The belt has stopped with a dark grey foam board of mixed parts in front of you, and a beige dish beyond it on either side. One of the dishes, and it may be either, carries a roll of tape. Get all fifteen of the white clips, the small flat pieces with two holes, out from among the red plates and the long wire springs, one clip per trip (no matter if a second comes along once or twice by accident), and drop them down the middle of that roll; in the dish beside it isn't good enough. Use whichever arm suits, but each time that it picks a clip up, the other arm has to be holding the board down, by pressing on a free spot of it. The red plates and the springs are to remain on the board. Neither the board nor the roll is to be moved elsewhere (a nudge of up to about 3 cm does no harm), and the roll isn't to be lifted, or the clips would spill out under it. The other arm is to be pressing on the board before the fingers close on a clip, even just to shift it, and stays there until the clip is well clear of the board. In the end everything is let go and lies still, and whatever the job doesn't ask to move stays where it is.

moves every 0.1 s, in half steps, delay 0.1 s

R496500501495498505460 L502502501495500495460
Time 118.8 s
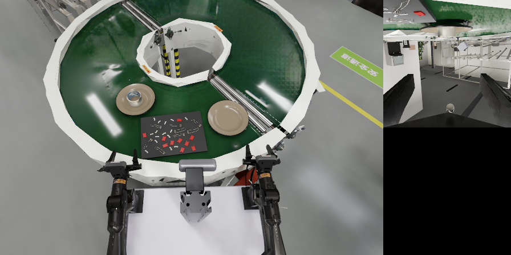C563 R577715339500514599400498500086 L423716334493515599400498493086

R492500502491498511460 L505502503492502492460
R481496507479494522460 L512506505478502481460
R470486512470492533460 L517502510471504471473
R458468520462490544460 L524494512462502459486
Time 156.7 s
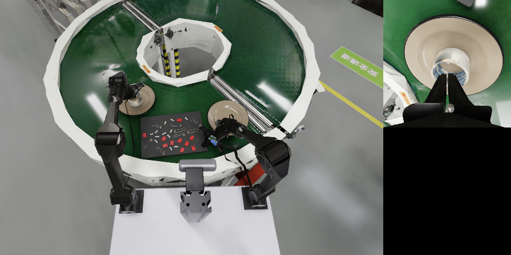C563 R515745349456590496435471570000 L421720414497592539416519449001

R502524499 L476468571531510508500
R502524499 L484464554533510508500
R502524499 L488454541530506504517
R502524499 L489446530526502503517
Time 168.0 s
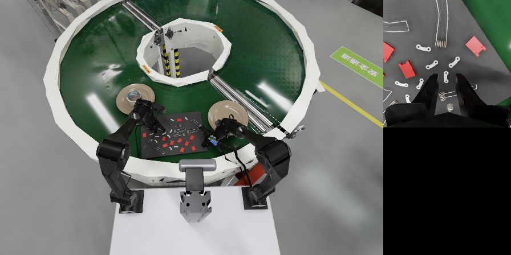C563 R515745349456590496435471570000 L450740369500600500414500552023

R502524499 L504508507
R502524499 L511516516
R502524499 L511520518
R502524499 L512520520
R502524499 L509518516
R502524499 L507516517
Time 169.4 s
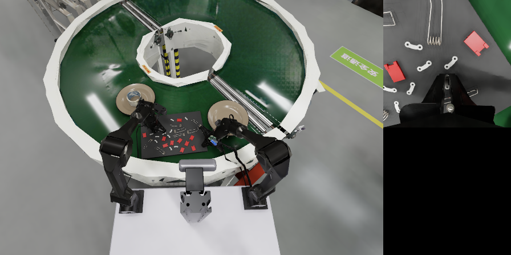C563 R515745349456590496435471570000 L450746372499600500415499552006

R502524499 L514518498
R502524499 L512518499
R502522499 L512480499501500498496
R502522499 L514442496503500497496
R502524499 L514446496
R502524499 L509456502
R502524499 L504474505506498498496
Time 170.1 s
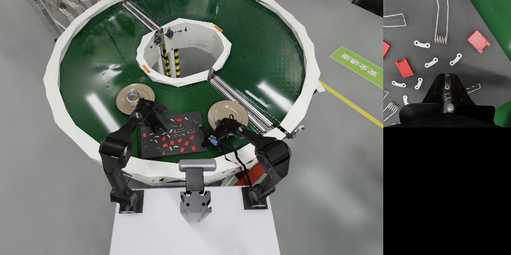C563 R515745349456590496435471570000 L451742371500600500415500553006

R502524499 L502484506
R502524499 L502486506
R502524499 L502488506
R502524499 L502490506
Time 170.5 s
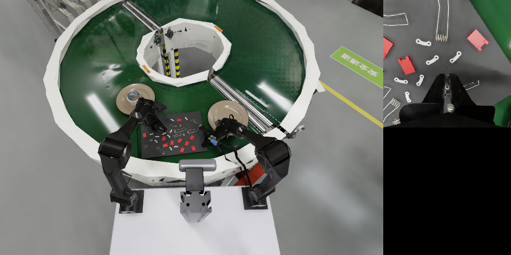C563 R515745349456590496435471570000 L451740371500600501415500552006

R502524499 L501494504
R502524499
R502524499
R502524499
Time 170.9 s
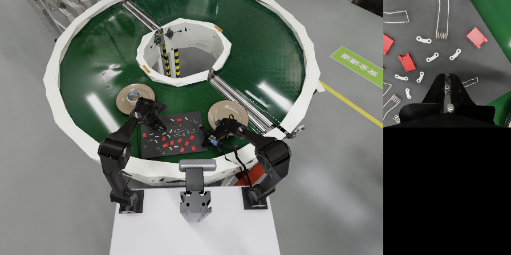C563 R515745349456590496435471570000 L452739372501600502415500552006

R502524499
R502524499 L494490510506500500496
R502526499 L489480520511502501496
R502526499 L471460547519502501496
R502526499 L453446571526502503496
R502526499 L430438600532504504496
R502526499 L416436618535504507496
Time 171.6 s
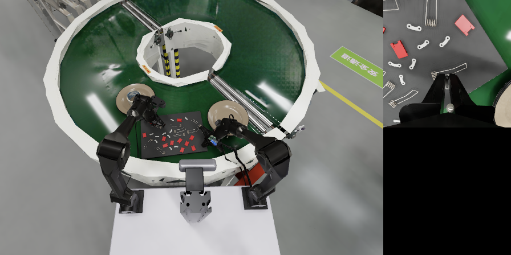C563 R515745349456590496435471570000 L449733379502599511415496552006

R502524499 L409444631535504507496
R502524499 L407456637534504509496
R502526499 L405464638534504509496
R502524499 L404466642534504509496
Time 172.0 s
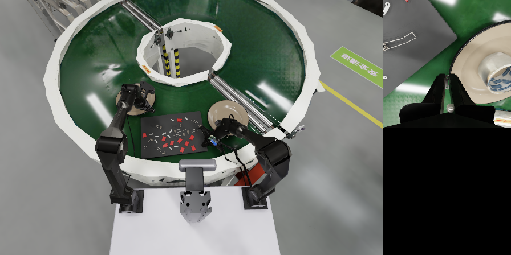C563 R515745349456590496435471570000 L436724398500596527415486551006

R502524499 L410470634534504509496
R502524499 L416474627534504509496
R502524499 L432482601529504509496
R502524499 L448486585529504507496
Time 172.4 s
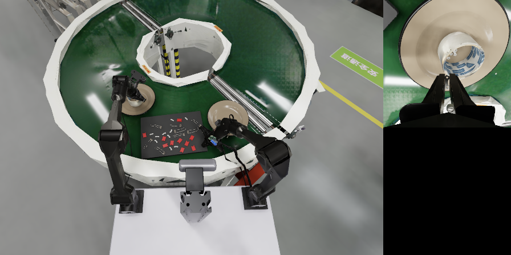C563 R515745349456590496435471570000 L422724417497592539416476549006

R502524499 L465486563528504505496
R502524499 L479480551530504502496
R502524499 L488472539525504501514
R502524499 L491466529521502502513
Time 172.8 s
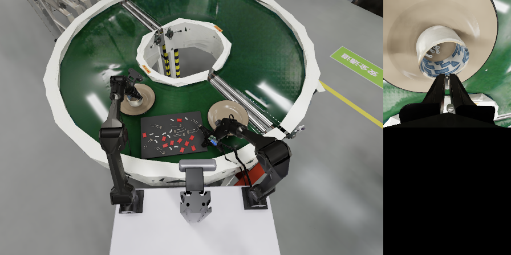C563 R515745349456590496435471570000 L418727424496589545418472549007

R502524499 L497460511514508505515
R502524499 L503460497507514504506
R502526499 L519464464500522506500
R502526499 L535466437493526506500
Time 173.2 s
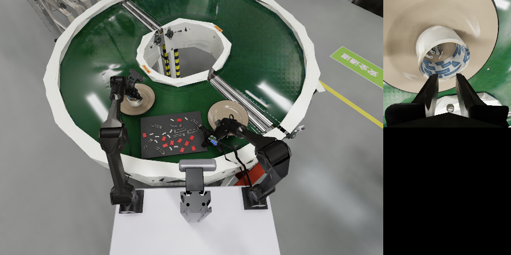C563 R515745349456590496435471570000 L418727423497590544420472553023

R502524499 L551478407489530507500
R502524499 L564488391488534508500
R502526499 L571502379484536509500
R502524499 L571512379481538507500
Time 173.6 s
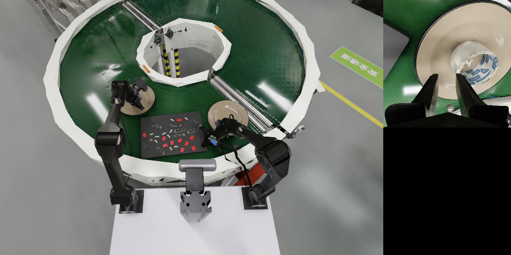C563 R515745349456590496435471570000 L426727405500595532431477569023

R502524499 L568524378481538507500
R502526499 L565534374479540508500
R502526499 L560546384477538508500
R502526499 L553554396477538508500
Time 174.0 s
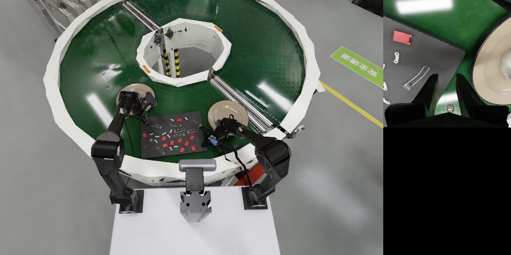C563 R515745349456590496435471570000 L438731383503598518447486584023

R502526499 L539554421479534508500
R502526499 L524552437479534508500
R502524499 L512538461483530507500
R502524499 L503530474483526507500
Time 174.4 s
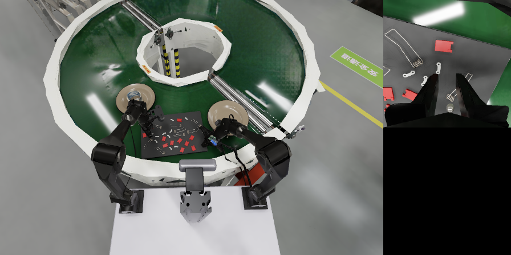C563 R515745349456590496435471570000 L445737370502600506464495593023

R502524499 L498524486487518506500
R502524499 L497520490489510505500
R502524499 L497514497495506504500
R502524499 L496512499497504503500
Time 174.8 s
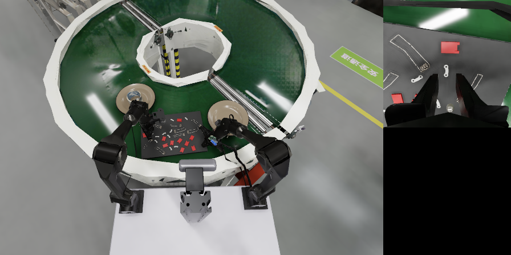C563 R515745349456590496435471570000 L445739368501600502471499596023

R502524499 L496512499497504503500
R502524499 L496512499497504503500
R502524499 L496512499
R502524499 L498508499
R502524499 L499504498
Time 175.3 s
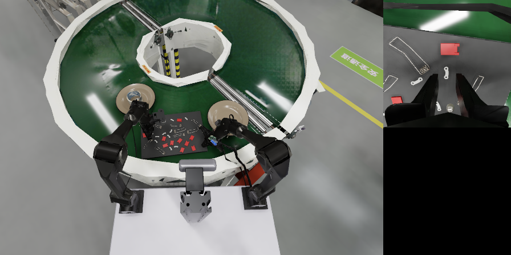C563 R515745349456590496435471570000 L445740367500600500473500596023

R502524499
R502524499
R502524499 L500514500
R502524499 L500528500
R502524499 L500534500
R502524499 L500532500
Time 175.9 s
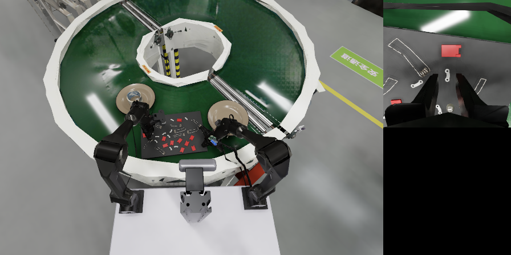C563 R515745349456590496435471570000 L445743367500600499473501596023

R502524499 L501526502
R502524499 L501522502
R502524499 L501522502
R502524499 L500522500
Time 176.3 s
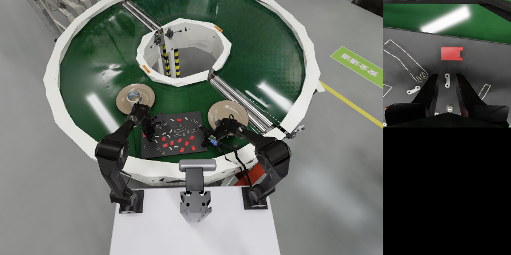C563 R515745349456590496435471570000 L445746367500600499473501596023

R502524499 L500522500500498500478
R502524499 L500520500500498500478
R502524499 L500520494496498499491
R502524499 L503520487494498500500
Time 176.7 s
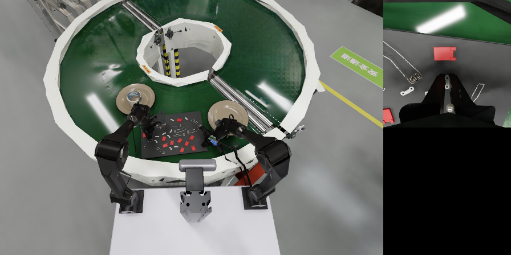C563 R515745349456590496435471570000 L444746369499600503474497596006

R502524499 L503520487494498500500
R502524499 L503520487494498500500
R502524499 L503480487494498500496
R502524499 L502442485494498500496
R502526499 L503448487494498500496
R502526499 L503458495
R502526499 L504472501
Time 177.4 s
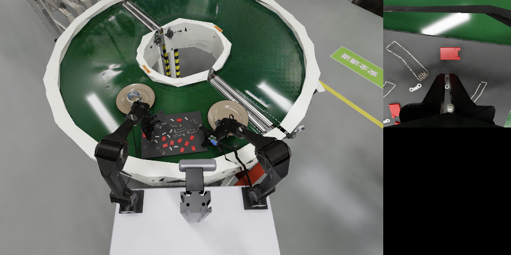C563 R515745349456590496435471570000 L444743367498600498474501597006

R502526499 L504478501
R502526499 L505480503505498496496
R502526499 L505480503505498496496
R502526499 L505484503
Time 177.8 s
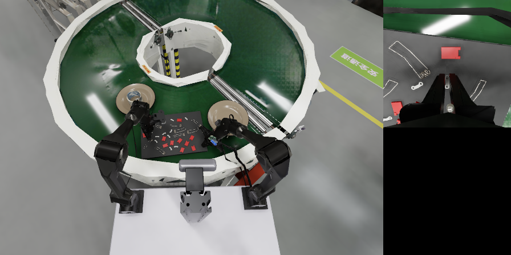C563 R515745349456590496435471570000 L444741367498600499474501596006

R502526499 L503490503
R502526499 L502496501
R504524499
R502524499
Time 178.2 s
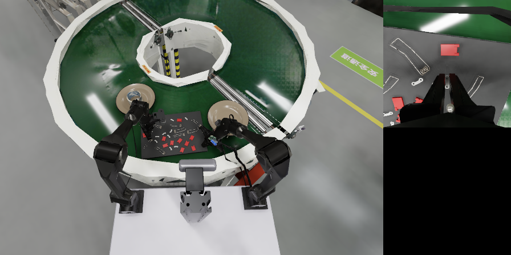C563 R515745349456590496435471570000 L445740367499600500473500596006

R502526499
R502524499 L494490510506498498496
R502524499 L491480519510496499496
R502524499 L476460550518494499496
R504526499 L463446578527490499496
R502524499 L445436608533490499496
R502524499 L433438626535490501496
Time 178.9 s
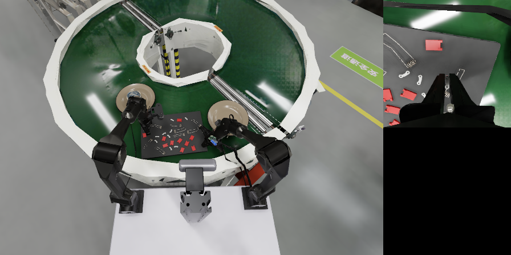C563 R515745349456590496435471570000 L443733375501599510469491595006

R502524499 L424446639534490503496
R502524499 L421454644534490503496
R502524499 L418460647535490505496
R502524499 L418462647536492505496
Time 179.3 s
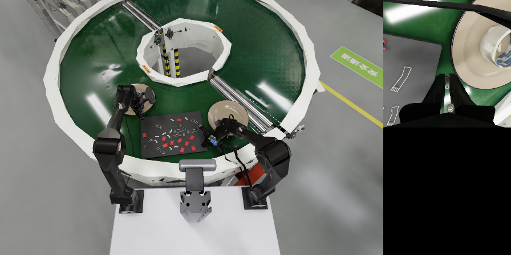C563 R515745349456590496435471570000 L432724396501596527462476589006

R502524499 L424468639534492503496
R502524499 L428470632534492503496
R502524499 L443478609532492502496
R502524499 L455482587532492502496
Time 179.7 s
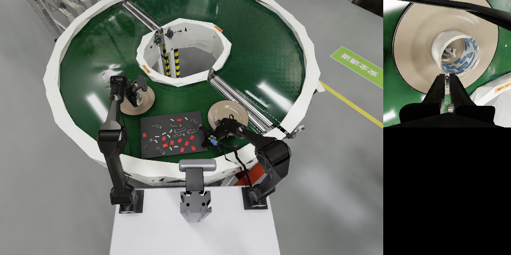C563 R515745349456590496435471570000 L421724417498592539458464583006

R502524499 L469482562529494500496
R502524499 L479474551532494502496
R502524499 L486466539527494501514
R502524499 L489460530523496500513
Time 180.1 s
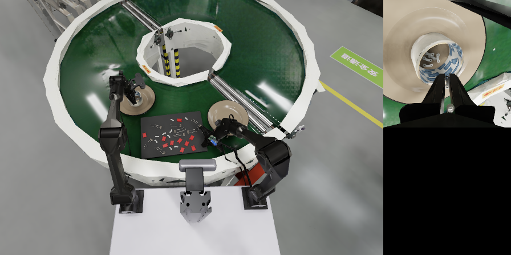C563 R515745349456590496435471570000 L417727424497589545455459579007

R502524499 L497452511515502502513
R502524499 L506452498509506504500
R502524499 L527458463502512506500
R502524499 L549462435497518505500
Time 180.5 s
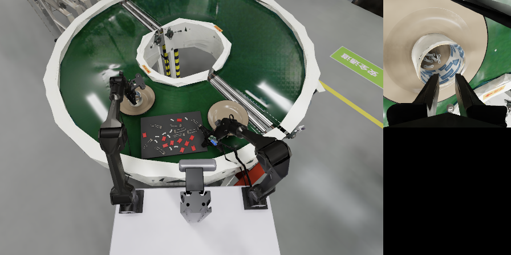C563 R515745349456590496435471570000 L418728422497590543455460580021

R502524499 L572472406491522506500
R504524499 L583484388487526506500
R502524499 L588498376485526506500
R502526499 L587510372483528507500
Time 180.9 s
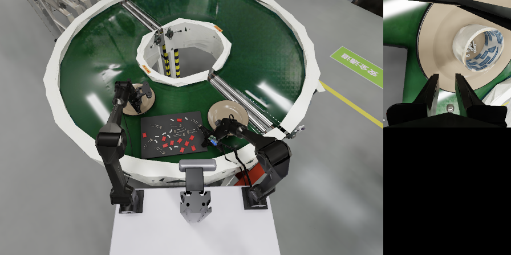C563 R515745349456590496435471570000 L430727404501595532465470589021

R502526499 L585522371481528507500
R502526499 L585532371479526508500
R504526499 L577542379477524508500
R502524499 L569550388477524508500
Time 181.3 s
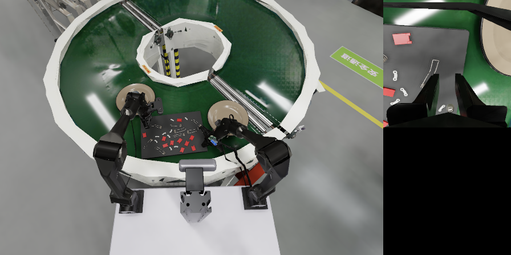C563 R515745349456590496435471570000 L446731381503598518480483597021

R502526499 L549552414479522508500
R502524499 L534550435481520505500
R504524499 L516538460483518505500
R504524499 L508528475485518504500
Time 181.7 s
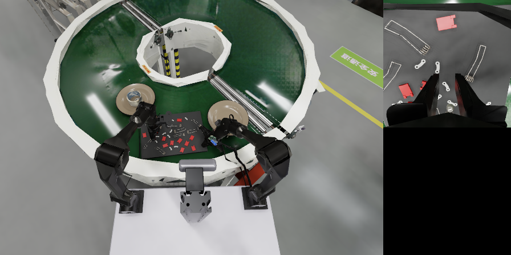C563 R515745349456590496435471570000 L454738367501600506492494599021

R502524499 L503522487488512503500
R502524499 L502516493492508502500
R502524499 L501512498497504503500
R502524499 L502510499
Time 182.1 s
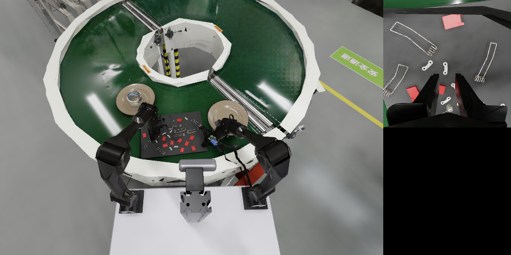C563 R515745349456590496435471570000 L455740364500600502497498600021

R502524499 L500510500
R502524499 L498510501
R504524499 L498508501
R502524499 L498504501
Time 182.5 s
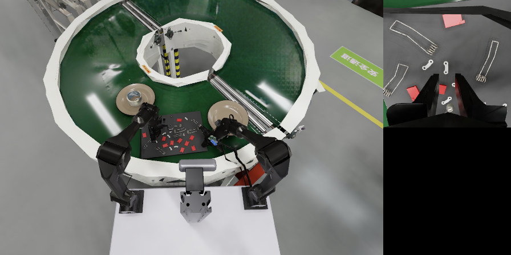C563 R515745349456590496435471570000 L455740364500600501498499600021

R502524499
R502524499
R502524499
R502524499 L498514501
R502524499 L499526502
R504524499 L499532502
R502524499 L498532501
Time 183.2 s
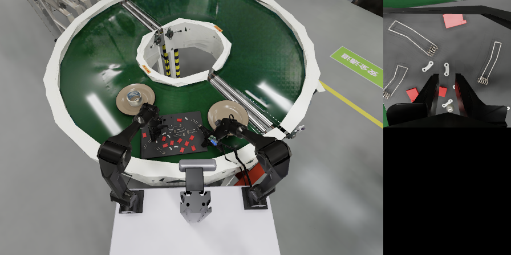C563 R515745349456590496435471570000 L455742364500600500498500600021

R502524499 L498528501
R502524499 L498526501
R504524499 L498524501
R502524499 L498524499
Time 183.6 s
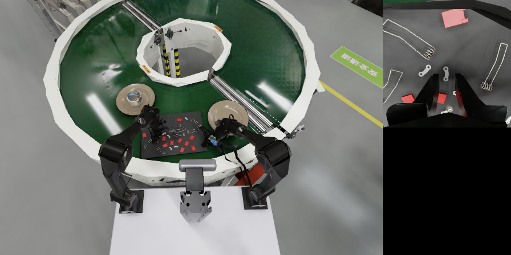C563 R515745349456590496435471570000 L455746364500600500498500600021

R502524499 L498522499500500500480
R502524499 L498520499500500500480
R504524499 L498518492496498499492
R502524499 L497518490
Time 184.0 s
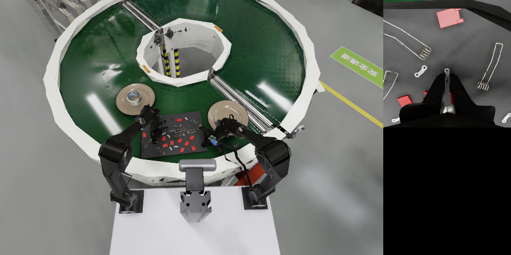C563 R515745349456590496435471570000 L455746365500600502499498600006

R502524499 L497518490
R502524499 L497518490
R502526499 L497480488
R502526499 L497442488
R504526499 L497446490
R504526499 L499458496
R502526499 L499474498
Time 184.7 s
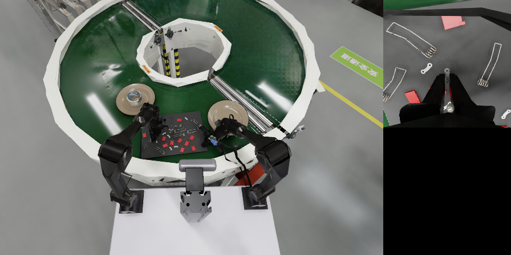C563 R515745349456590496435471570000 L455742364498600499499501600006

R502524499 L502482499
R504524499 L502484499
R504524499 L501486502
R502524499 L501490502
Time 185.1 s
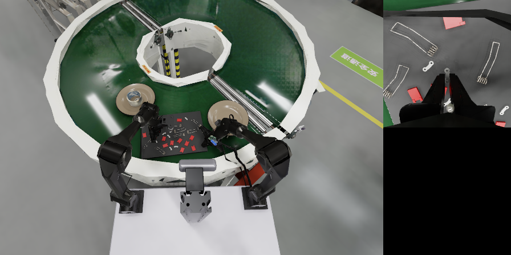C563 R515745349456590496435471570000 L455740364499600499498501600006

R502524499 L500496500
R502524499
R504524499
R502524499
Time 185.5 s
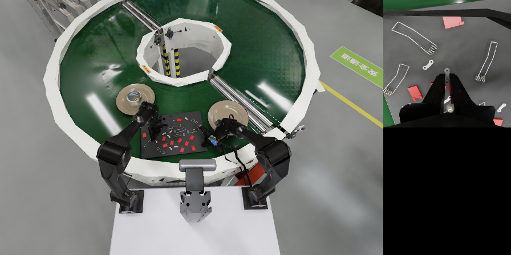C563 R515745349456590496435471570000 L455739364500600500498500600006

R502522499
R504524499 L495490512506494498496
R504524499 L490480524512488497496
R502522499 L472460555519478495496
R502522499 L457444584525472493496
R502522499 L437434619533466491496
R504522499 L423434637535464491496
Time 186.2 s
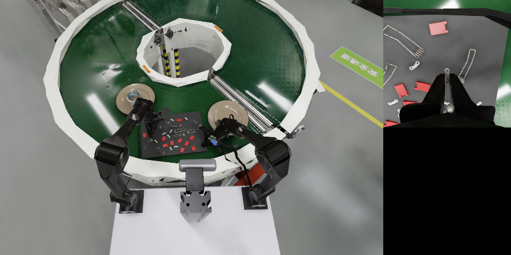C563 R515745349456590496435471570000 L450733373502600509487491599006

R504522499 L416446649535462491496
R502522499 L414452654535460491496
R502522499 L414458656534460489496
R502522499 L415458658536460488496
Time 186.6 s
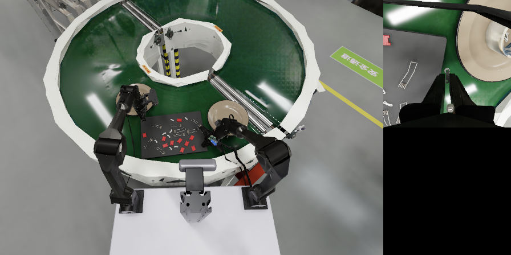C563 R515745349456590496435471570000 L436725395503597526467476591006

R504522499 L421462650539460489496
R504522499 L424466639537462490496
R502522499 L440472614534464489496
R502522499 L452476596533466491496
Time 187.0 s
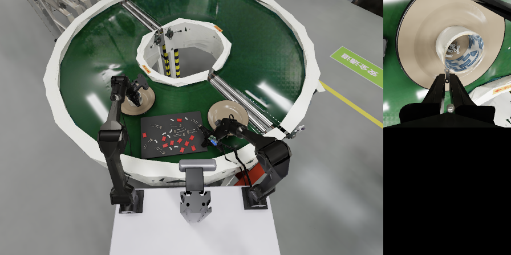C563 R515745349456590496435471570000 L423724417500592539447467578006

R502522499 L471476568531470492496
R504522499 L484470556531474493496
R504522499 L489460542528484496514
R504522499 L490456532525490499513
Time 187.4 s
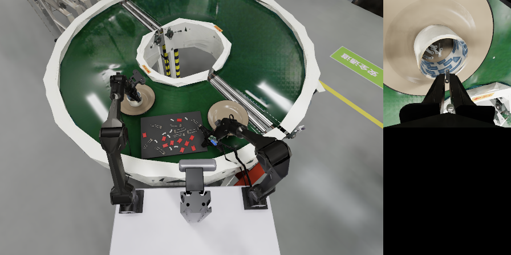C563 R515745349456590496435471570000 L419727425498589545434465567007

R502522499 L501456512515496502529
R502522499 L507456496509498502520
R504522499 L528458459502500501510
R504522499 L548460427496502501500
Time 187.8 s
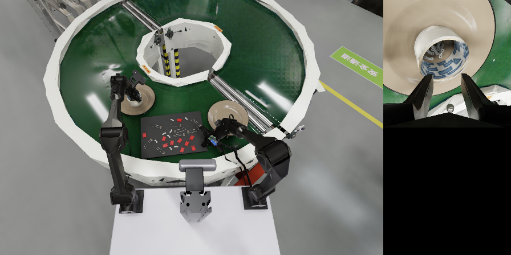C563 R515745349456590496435471570000 L419728423498590543433467566036

R502522499 L569470394492502500500
R502522499 L580480375490502501500
R504522499 L585496363485502500500
R504522499 L584506361484504500500
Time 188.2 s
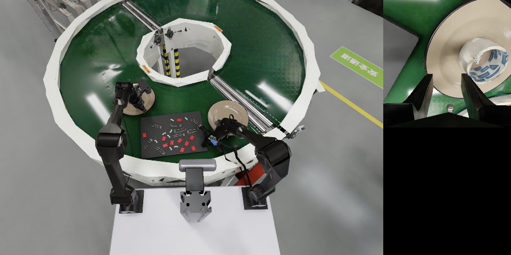C563 R515745349456590496435471570000 L430727402500595531434477571037

R502522499 L582518361484504500500
R502522499 L581530358482502501500
R502522499 L575540365480502501500
R504522499 L568548378480502501500
